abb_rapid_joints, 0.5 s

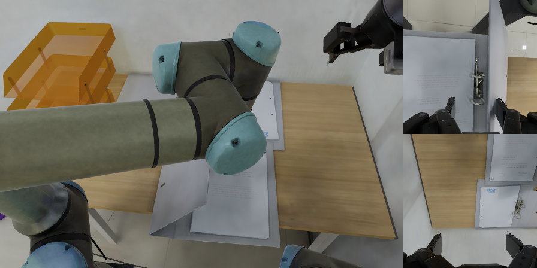R joints 75 -125 112 -105 -84 -11, 383 -237 428, 48 -1 -88, 2 100 0, 87. L joints 25 -96 111 -94 -85 -65, 301 29 218, 0 23 -97, 0 97 23, 56. Camera -88 0 774, 62 9 -78, 9 -99 -5
T_ROB_R: MoveAbsJ [75.3,-125.0,111.6,-105.3,-83.7,-11.1], vmax, fine, tool0;
T_ROB_R: g_MoveTo 87.2;
T_ROB_L: MoveAbsJ [25.1,-96.5,111.1,-93.6,-84.9,-65.2], vmax, fine, tool0;
T_ROB_L: g_MoveTo 56.3;

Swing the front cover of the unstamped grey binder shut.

T_ROB_L: MoveAbsJ [21.9,-83.6,109.1,-108.5,-87.4,-67.9], vmax, fine, tool0;
T_ROB_L: g_MoveTo 56.0;
